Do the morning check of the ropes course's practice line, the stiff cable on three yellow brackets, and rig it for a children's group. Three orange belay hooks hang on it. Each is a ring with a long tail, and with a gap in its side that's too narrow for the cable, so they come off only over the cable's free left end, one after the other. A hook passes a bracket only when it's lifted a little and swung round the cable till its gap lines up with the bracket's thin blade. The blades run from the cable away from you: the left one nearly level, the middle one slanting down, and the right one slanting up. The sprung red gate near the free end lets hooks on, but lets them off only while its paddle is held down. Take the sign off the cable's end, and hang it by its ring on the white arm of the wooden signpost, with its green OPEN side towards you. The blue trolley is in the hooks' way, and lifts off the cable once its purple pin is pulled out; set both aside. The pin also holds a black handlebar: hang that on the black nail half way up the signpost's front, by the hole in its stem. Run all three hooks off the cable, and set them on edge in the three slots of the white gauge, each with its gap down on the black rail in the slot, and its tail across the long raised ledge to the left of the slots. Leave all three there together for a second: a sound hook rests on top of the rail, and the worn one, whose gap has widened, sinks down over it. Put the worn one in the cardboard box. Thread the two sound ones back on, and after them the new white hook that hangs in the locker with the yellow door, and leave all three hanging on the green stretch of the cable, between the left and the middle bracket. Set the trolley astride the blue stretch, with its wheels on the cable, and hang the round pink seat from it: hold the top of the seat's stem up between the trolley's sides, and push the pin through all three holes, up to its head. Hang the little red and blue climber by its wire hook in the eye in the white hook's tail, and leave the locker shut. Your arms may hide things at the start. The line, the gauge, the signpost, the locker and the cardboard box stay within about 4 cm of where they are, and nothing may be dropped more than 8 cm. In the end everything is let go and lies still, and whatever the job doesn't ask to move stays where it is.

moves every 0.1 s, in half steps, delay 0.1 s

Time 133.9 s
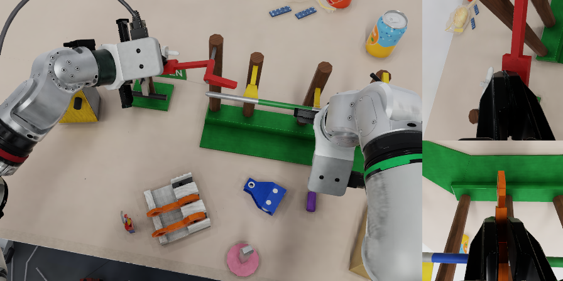C562 R543628325515593533403508521009e539576268 L481617353565554553515560421000e425603291

R487490507505494513492
R499492506505494513492
R509494504502496510492
R515492505507498505492
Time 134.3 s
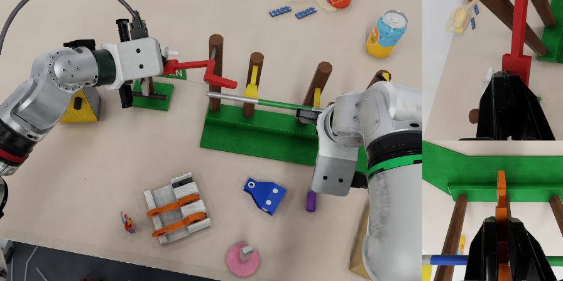C562 R543628325508594534402502518009e540577268 L481617353565554553515560421000e425603291

R522490505510500500492
R510486506514502499492
R501484506512504497492
R489484506510504500492
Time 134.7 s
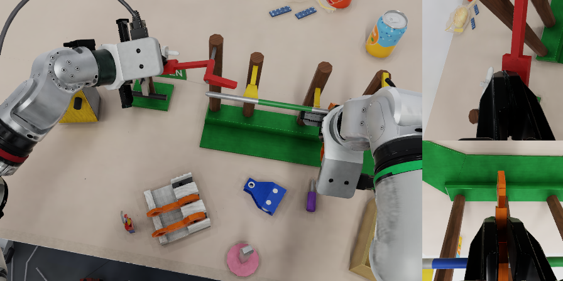C562 R544629325509592537401502517009e541577267 L481617353565554553515560421000e425603291

R483484508507502503492
R479484509505502505492
R475484509505500505492
R471486508505500505492
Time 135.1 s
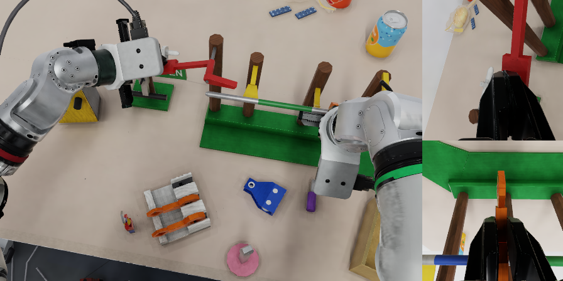C562 R543628325511592538402504519009e541576266 L481617353565554553515560421000e425603291

R472486510505500505492
R468486511506500507492
R463486510506498509492
R463486510506496511492
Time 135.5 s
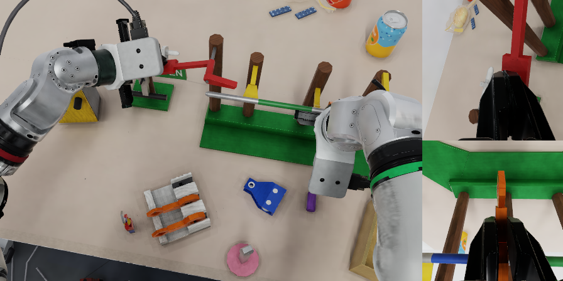C562 R543628325515592537403507521009e541576267 L481617353565554553515560421000e425603291

R463486510506494511492
R463486510505494513492
R463486510505494513492
R463486510505494513492
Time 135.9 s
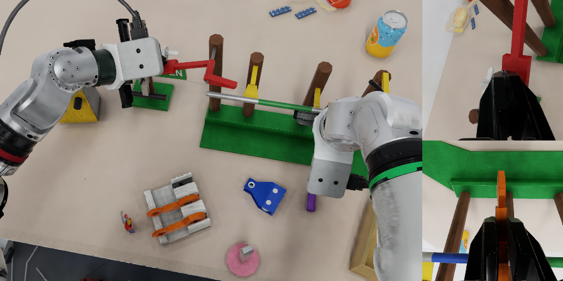C562 R543628325515592537403507522009e541576266 L481617353565554553515560421000e425603291

R463486510505494513492
R465486510505494513492
R463486510505494513492
R463486510505494513492
R465486510505494513492
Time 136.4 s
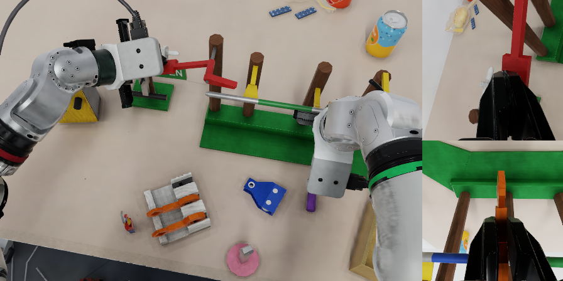C562 R543628325515592537403507522009e541576267 L481617353565554553515560421000e425603291

R465486510505494513492
R463486510507494513492
R465486510507494513492
R477488507503494514492
R487488505501494514492
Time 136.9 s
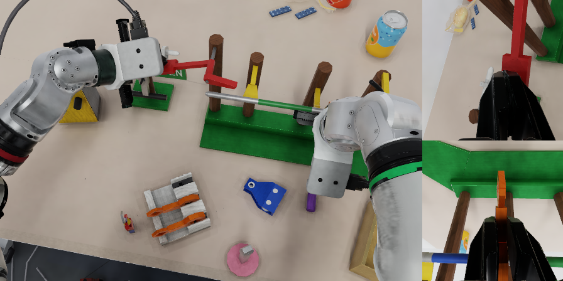C562 R543628325513592537402506521009e541576267 L481617353565554553515560421000e425603291

R487488505501494512492
R495490503502496508492
R499492504501496506492
R505492503501498506492
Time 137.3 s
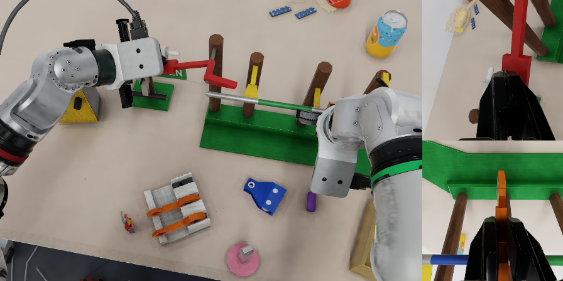C562 R543628325510593536402503519009e541576267 L481617353565554553515560421000e425603291

R507492503
R510492500
R514490497500502502492
R517488494
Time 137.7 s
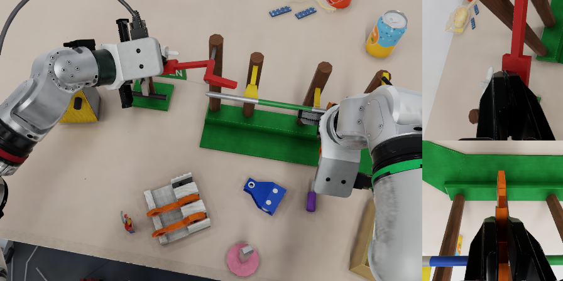C562 R543628325507593536401501516009e540577267 L481617353565554553515560421000e425603291

R515488495
R513490495
R514490497
R514490497
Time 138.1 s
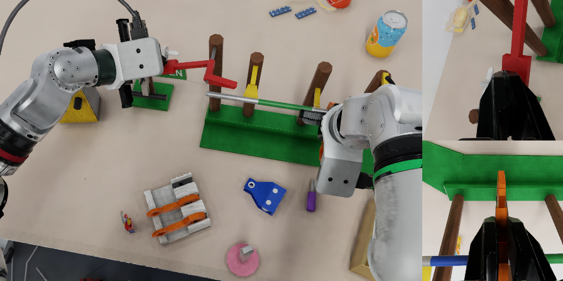C562 R543628325506593536401500516009e540577268 L481617353565554553515560421000e425603291

R514490497
R511492495
R512492497
R512492497
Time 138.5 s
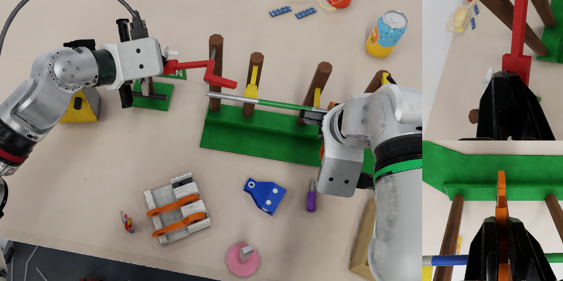C562 R543628325506593536401500516009e540577268 L481617353565554553515560421000e425603291

R512492497
R511492495
R512492497
R512492497
R512492497
R511492495
R510494500
R507498503
R507498503
R507498503
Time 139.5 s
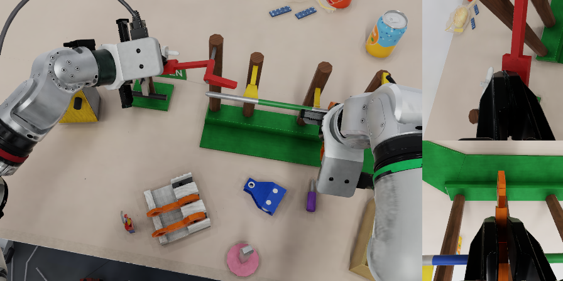C562 R544628325507593535401501516009e540577268 L481617353565554553515560421000e425603291

R507494503
R504492501
R504492501
R504492501
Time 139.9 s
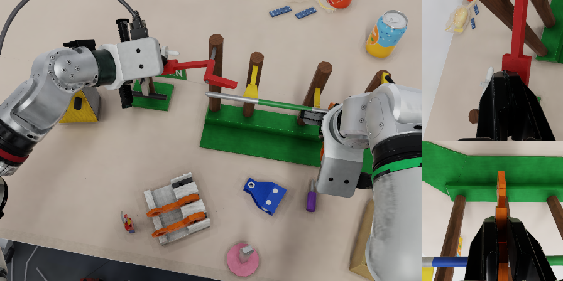C562 R544628325507593535401501517009e540577268 L481617353565554553515560421000e425603291

R504492501
R504492501
R504492501
R504492501
R504494501
R504494501
R504492501
R504492501
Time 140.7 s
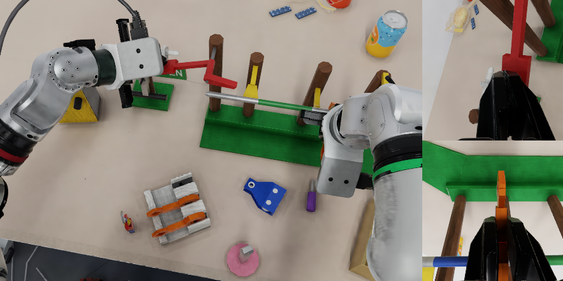C562 R544628325507593535402501518009e540577268 L481617353565554553515560421000e425603291

R502494502
R502494502
R502496502
R502496502
R502496502
R502496502
R502496502
R502496502
R502496502
R500496502
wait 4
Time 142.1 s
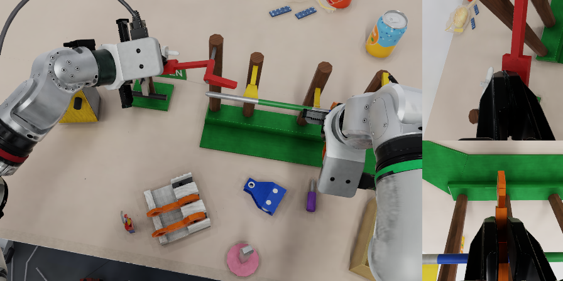C562 R544628325508593535402501518009e540577268 L481617353565554553515560421000e425603291

R497498503
R495496505
R495496505
R495498505
R495498505
R497498505
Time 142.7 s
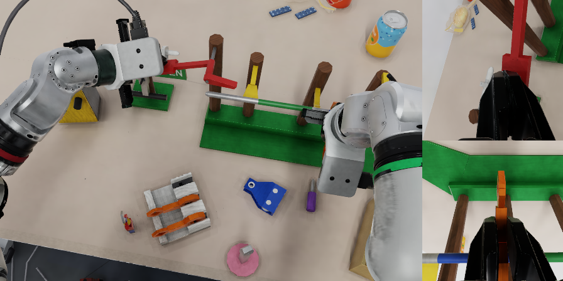C562 R544627325508593535402501518009e540577268 L481617353565554553515560421000e425603291

R495498505
R495498505
R497498505
R497498503
R497498503
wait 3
R498498502
R497496503498500500492
hold
R504498501
R502498502
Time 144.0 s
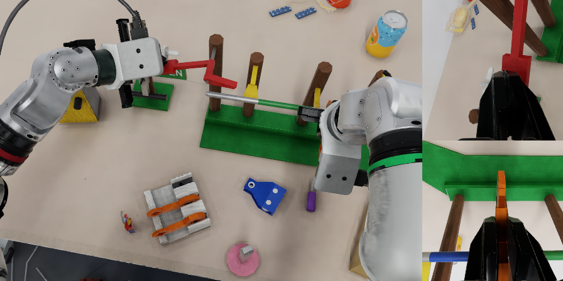C562 R543627325506594534402501517009e539577269 L481617353565554553515560421000e425603291

R497498503
R491500504
R483500506
R484500503
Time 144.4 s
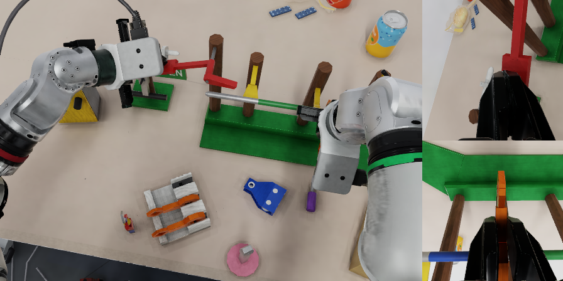C562 R541627326507594534402501518009e538577269 L481617353565554553515560421000e425603291

R486500503
R486500503
R488500503
R492500502
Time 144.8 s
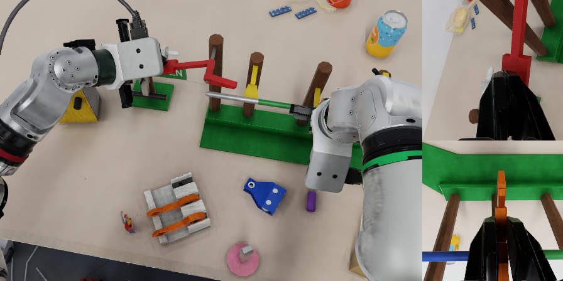C562 R540627326507594534402501518009e538577269 L481617353565554553515560421000e425603291

hold
hold
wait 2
R488500503
R477502507502500500492
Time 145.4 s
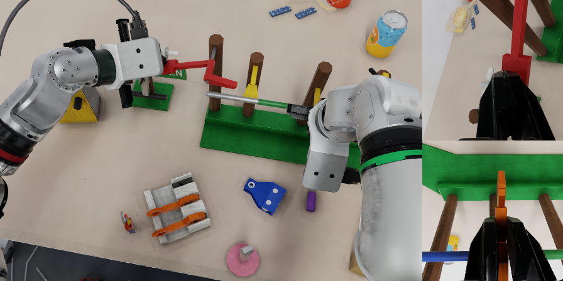C562 R538627326508594534402501518009e538576269 L481617353565554553515560421000e425603291

R465504510510500498492
R461506511516500499492
R464508512528500498492
R470508515538500496492
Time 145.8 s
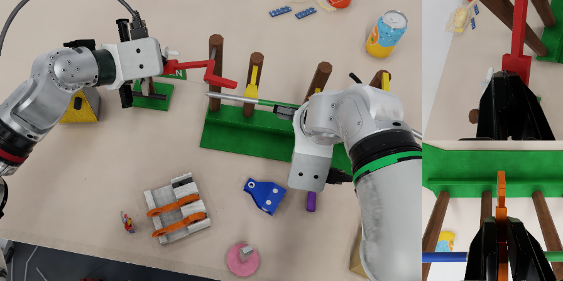C562 R533628328509589544402501519009e541576267 L481617353565554553515560421000e425603291

R475506516545500492492
R474504520547498490492
R474504520547496492492
R475500518547496492492
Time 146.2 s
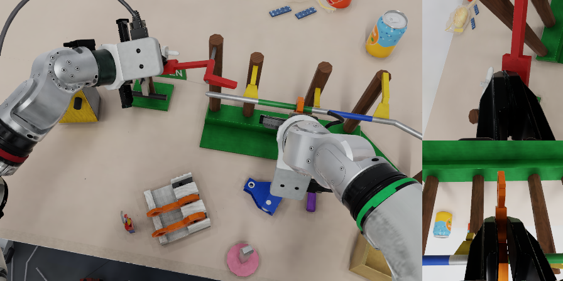C562 R530630330514576563402501520009e545577264 L481617353565554553515560421000e425603291

R475498518547496492492
R473498518547496492492
R473498518545496492492
R473496516547496492492
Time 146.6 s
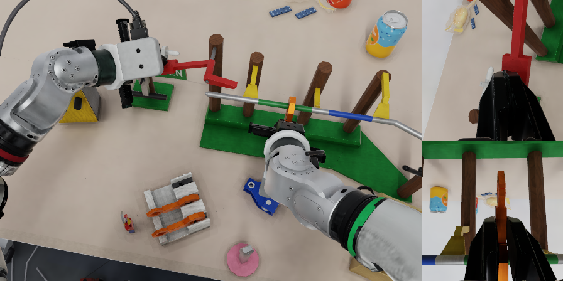C562 R527630333519553583402501521009e546584266 L481617353565554553515560421000e425603291

R473494516547496492492e497556523
R475494516547496492492e493560524
R470492515545494492492
R470492515545494492492
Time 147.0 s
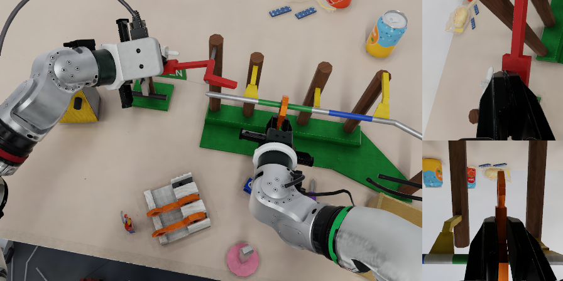C562 R524630335520531593402501521009e545592269 L481617353565554553515560421000e425603291

R472498510532496495492
R471498506518496498492
R470500503506496499492
R469500501
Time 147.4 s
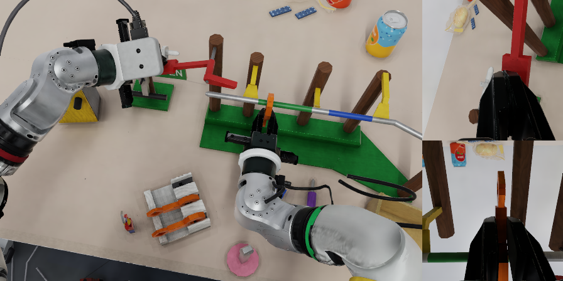C562 R520629337520517596402500520009e541597273 L481617353565554553515560421000e425603291

R475502499
R473502500
R474502502
R472502502
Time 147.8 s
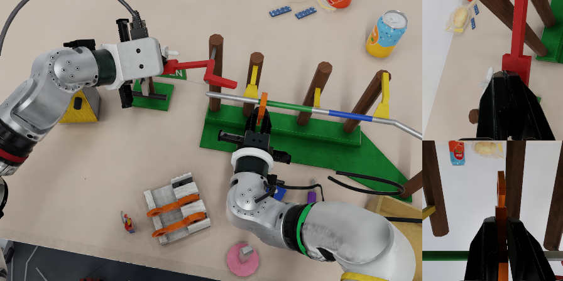C562 R517629338521516596402501521009e539598275 L481617353565554553515560421000e425603291

R472502502
R474502502
R473502500
R480502500
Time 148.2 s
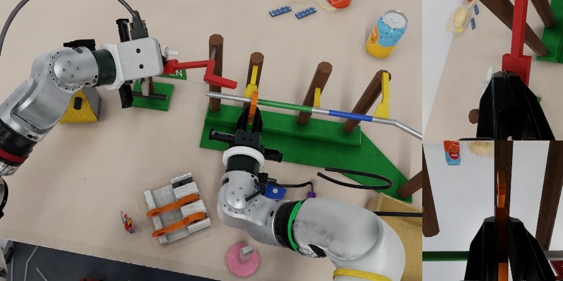C562 R515629338521516596402501521009e537598276 L481617353565554553515560421000e425603291

R484502500
R487502499
R489502498
R489502498
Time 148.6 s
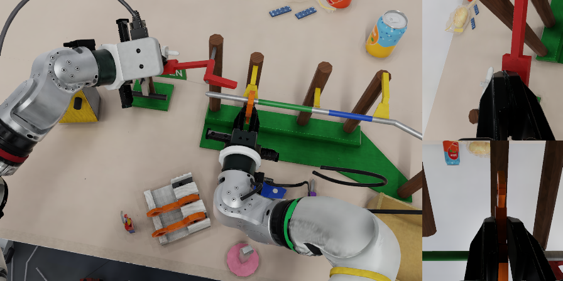C562 R514629338520516596402501521009e537598276 L481617353565554553515560421000e425603291

R491502498
R493502497
R494502499
R494502499
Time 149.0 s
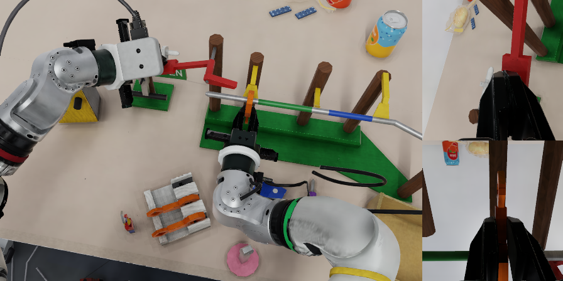C562 R513629338520516597402501520009e536598276 L481617353565554553515560421000e425603291

R496502499
R496502499
R496502499
R496502499
R496502499
R496502499
R496502499
R496502499
R480500504
R467500509
R455500510486500503492
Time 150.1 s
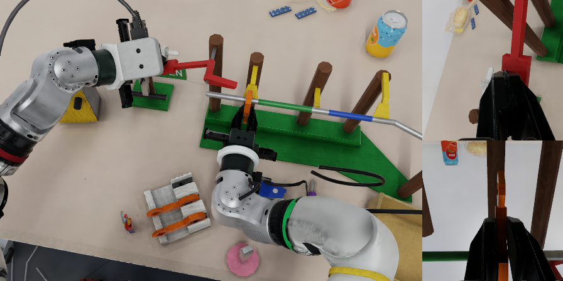C562 R509629339518517597402500518009e534598277 L481617353565554553515560421000e425603291

R459502507475502506492
R460504503462504506492
R465504499459506507492
R455502502464504506492
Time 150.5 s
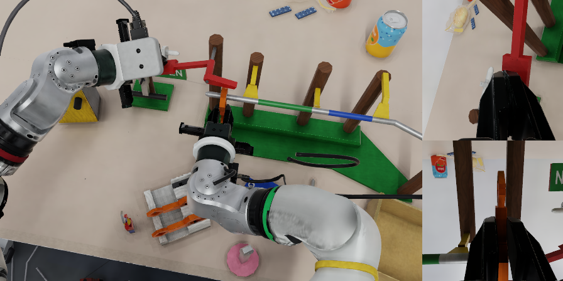C562 R499630339516536592401501517009e529595279 L481617353565554553515560421000e425603291

R450502505471504506492
R454500494473506506492
R467498479471508506492
R483494461465508508492
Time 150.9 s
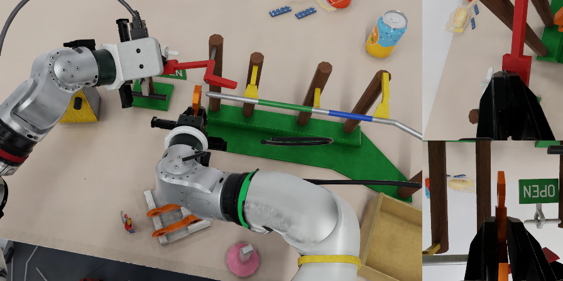C562 R490630337515552584401501516009e524591280 L481617353565554553515560421000e425603291

R489496449459506509492
R490504443456510516492
R488512443459516519492
R485520450464522524492
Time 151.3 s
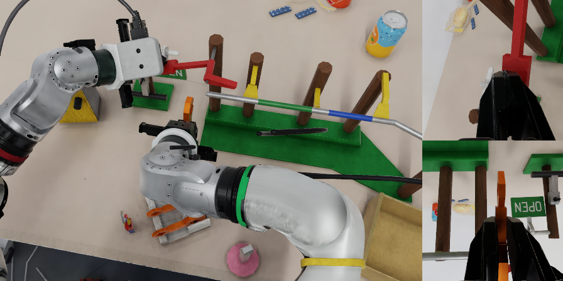C562 R487631328513571569402497521009e524589280 L481617353565554553515560421000e425603291

R484526456467526528492
R483532459470528531492
R483530461472530531492
R483528461472530529492e492506502
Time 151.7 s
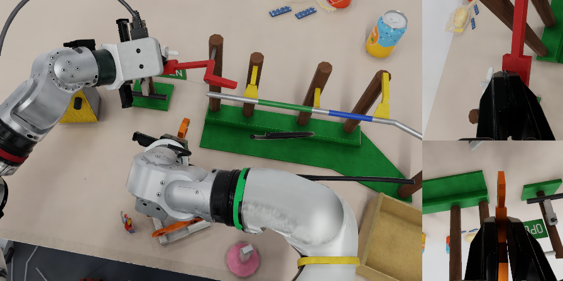C562 R484637322509583555407488534009e523591280 L481617353565554553515560421000e425603291

R482528463472530529492e490504502
R486528464471532527492
R487530468469532527492
R488524472469530527492
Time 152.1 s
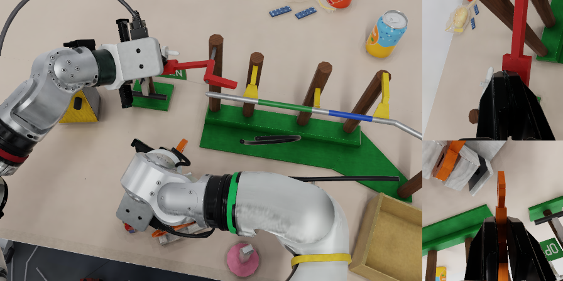C562 R480643315502593537418480553009e522594281 L481617353565554553515560421000e425603291

R489520478469530525492
R490516482469530525492
R490516484468530523492e498506500
R496508491477522515492e500496500
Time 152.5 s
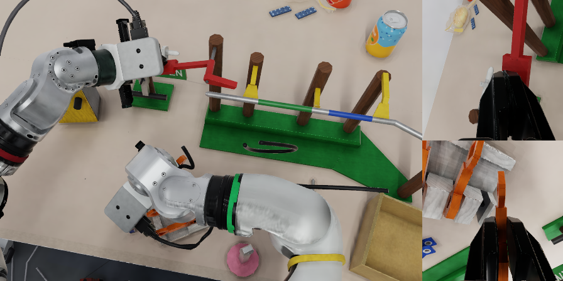C562 R478646312494597523428480567009e522598281 L481617353565554553515560421000e425603291

R497508495477522515492
R497510495473524516492
R495510497466528522492
R495506497464528522492
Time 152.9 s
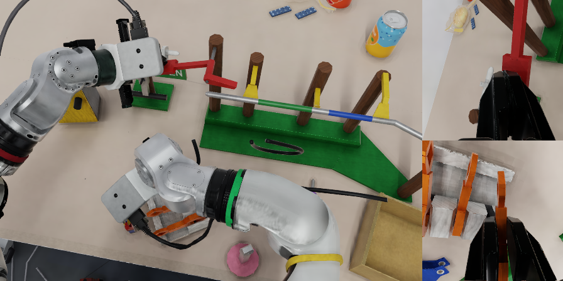C562 R478648311487599510440484578009e521599281 L481617353565554553515560421000e425603291

R496506501464528522492
R494504501464528522492
R496504501464528522492
R496502501464528522492e490502500
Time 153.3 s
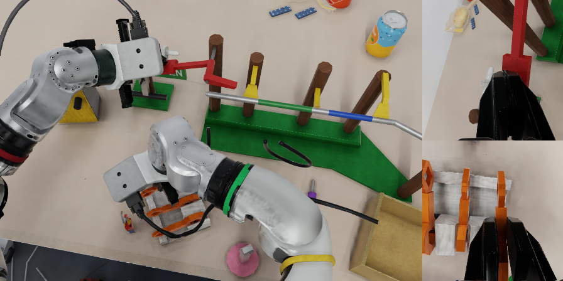C562 R477650312476597494455494589009e520602281 L481617353565554553515560421000e425603291

R498500498477518515492e494496501
R500498498487510507492
R500496498495502503492
R502496500
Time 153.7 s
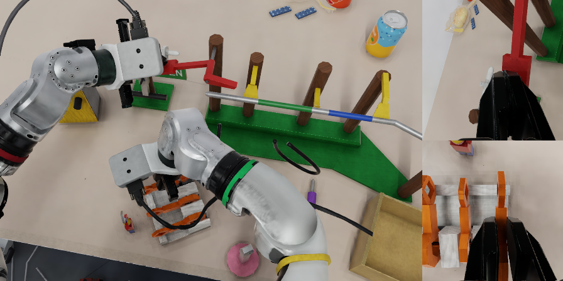C562 R477651312469594487462500593009e519603281 L481617353565554553515560421000e425603291

R502494498
R502494498
R502496500
hold
